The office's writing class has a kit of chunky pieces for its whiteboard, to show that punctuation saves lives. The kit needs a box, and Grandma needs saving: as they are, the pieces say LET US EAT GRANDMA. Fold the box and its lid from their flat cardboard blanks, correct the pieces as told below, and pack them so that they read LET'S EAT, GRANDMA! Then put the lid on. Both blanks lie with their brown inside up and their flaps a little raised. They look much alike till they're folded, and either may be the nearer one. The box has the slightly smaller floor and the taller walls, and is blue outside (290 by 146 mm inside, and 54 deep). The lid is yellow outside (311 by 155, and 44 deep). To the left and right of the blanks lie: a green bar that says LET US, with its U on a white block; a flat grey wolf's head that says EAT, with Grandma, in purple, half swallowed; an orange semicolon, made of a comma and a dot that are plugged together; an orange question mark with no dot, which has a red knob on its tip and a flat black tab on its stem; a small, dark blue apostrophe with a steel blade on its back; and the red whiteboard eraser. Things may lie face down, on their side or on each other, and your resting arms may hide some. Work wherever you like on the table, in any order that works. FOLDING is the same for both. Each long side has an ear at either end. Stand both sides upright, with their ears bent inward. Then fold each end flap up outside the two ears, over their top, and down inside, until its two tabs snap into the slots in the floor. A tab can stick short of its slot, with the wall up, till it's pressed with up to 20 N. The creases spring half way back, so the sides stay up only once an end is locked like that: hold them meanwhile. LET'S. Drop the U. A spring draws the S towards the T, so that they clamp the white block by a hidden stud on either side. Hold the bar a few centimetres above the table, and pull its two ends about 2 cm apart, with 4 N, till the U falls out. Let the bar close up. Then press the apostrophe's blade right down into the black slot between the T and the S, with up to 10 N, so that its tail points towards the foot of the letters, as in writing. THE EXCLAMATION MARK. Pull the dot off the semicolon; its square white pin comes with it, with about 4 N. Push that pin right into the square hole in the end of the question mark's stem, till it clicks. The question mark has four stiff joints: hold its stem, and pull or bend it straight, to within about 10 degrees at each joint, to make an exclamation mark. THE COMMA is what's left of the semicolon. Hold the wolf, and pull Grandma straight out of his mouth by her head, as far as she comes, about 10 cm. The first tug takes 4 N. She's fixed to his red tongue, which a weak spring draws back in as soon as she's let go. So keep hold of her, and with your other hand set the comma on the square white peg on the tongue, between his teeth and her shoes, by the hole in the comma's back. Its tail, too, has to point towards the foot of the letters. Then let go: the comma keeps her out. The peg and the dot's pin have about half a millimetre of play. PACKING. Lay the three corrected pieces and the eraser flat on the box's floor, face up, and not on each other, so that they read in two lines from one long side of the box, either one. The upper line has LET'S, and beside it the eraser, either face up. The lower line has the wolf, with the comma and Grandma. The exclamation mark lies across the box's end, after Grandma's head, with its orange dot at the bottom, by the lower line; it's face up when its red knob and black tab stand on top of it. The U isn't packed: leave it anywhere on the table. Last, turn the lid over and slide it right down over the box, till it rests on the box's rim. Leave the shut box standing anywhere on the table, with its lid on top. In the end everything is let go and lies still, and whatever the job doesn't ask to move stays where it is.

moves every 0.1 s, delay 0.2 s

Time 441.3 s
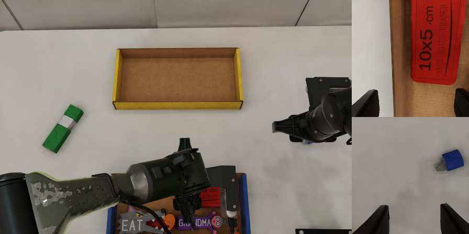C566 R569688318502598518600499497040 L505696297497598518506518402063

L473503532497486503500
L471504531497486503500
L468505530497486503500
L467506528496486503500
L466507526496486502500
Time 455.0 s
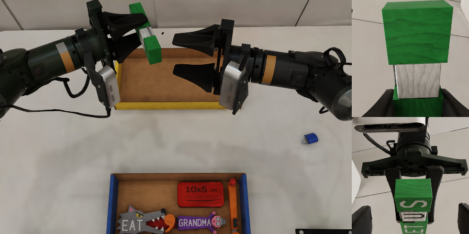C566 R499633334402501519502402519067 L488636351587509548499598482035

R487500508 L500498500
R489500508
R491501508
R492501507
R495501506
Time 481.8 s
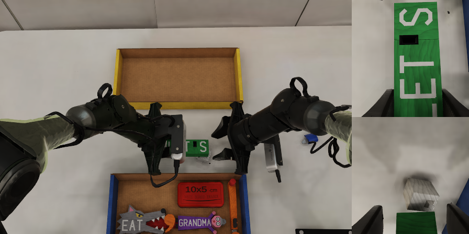C566 R524704317446584497499495400049 L500705316549587500500500400035

R515478502 L498498501
R511484501 L498498501
R509487501 L498498501
R509487500 L498498501
R509487501 L499498501
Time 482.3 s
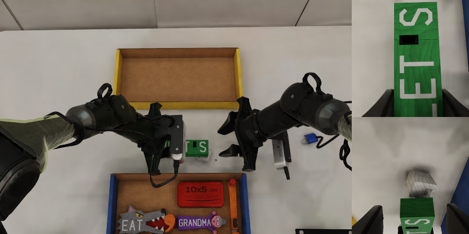C566 R527698317447584497499496400049 L500705316549587500500500400035

R508488501 L500498501
R507490501 L500498500
R506491501 L500498500
R506491501 L500498500
R506491501 L500498500
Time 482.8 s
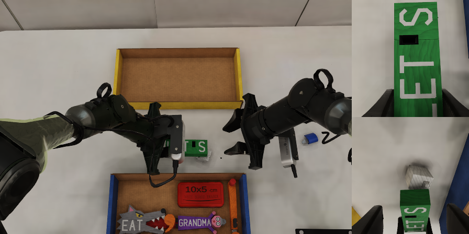C566 R530694317446584497499496400049 L499705317549587500499501400035

R505493502 L500498500
R504496502
R503497501
R502498501
R502498501
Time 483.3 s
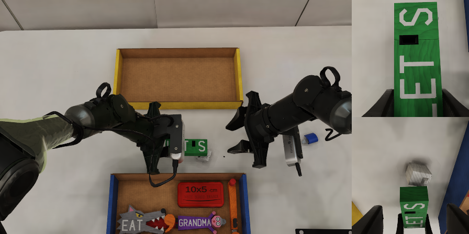C566 R531692317446584497499496400049 L499705317549587501500501400035

R501498501
R501498501
R502498501
R501499501
R501499501
R501498501
R502499501
R502499501
R502499501
R510499500507490496500 L499486503
R519499498513481492500 L498472506
R525500498518472489500 L492479524
R528500497519469487500 L486492541
R529501497518468487500 L479515550
R530502498517468486500 L475533550
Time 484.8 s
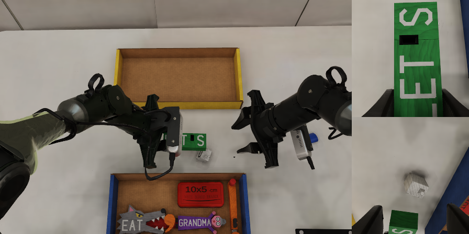C566 R538691317456590499527512405049 L496699325550587501500501400035

R530502498516468486500 L483528532
R531502498516468485500 L493516515
R531501499515467485500 L501504505
R532500500515467484500 L504501502
R532499501514467484500 L504501502
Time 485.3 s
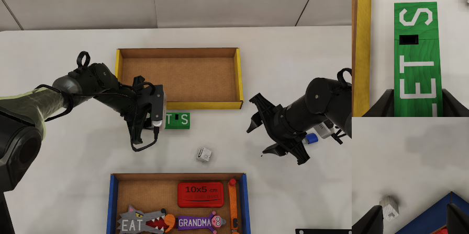C566 R548691316471596503565522427049 L490706335548587501500501400035

R533498502513467483500 L504501502
R533496505512467483500 L504502502
R532495506512466482500 L503502502
R532494506511466482500 L503502501
R532493506510466481500 L503502501
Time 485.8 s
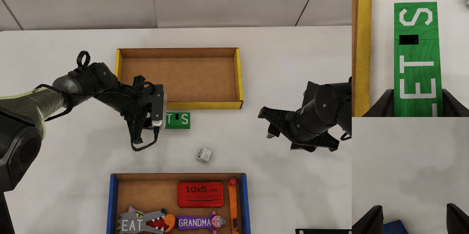C566 R561689316490599509594513467049 L490706335549587500500501400035

R522495505507477487500 L503502501
R512498504504487493500 L503502502
R504500503503495498500 L503502502
R502501502502498499500 L503501501
R501501502 L503501502
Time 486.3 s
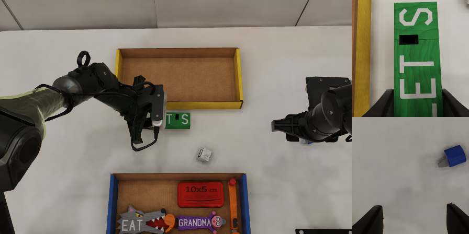C566 R569687317501599515600500496049 L490706335549587500500501400035

R501501502 L503501501
L503501501
L503501502
L503501501
L503501501
L503501501
L503501501
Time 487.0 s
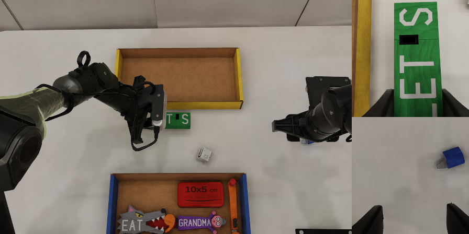C566 R569687318502599516600499496049 L490706335549587500500501400035

L502501501
L502500501
L502500501
hold
hold
